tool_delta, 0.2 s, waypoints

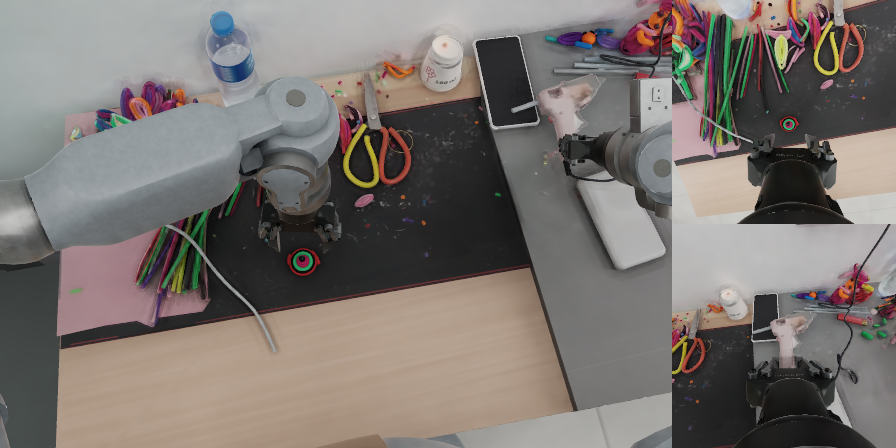R 345 907 416, -6 87 48, 100 3 7, 29. L -48 909 257, -1 99 -12, 100 0 -4, 62. Camera 989, 0 95 31, 100 0 0

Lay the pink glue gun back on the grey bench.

R500517508497501506471 L500500500500500500501
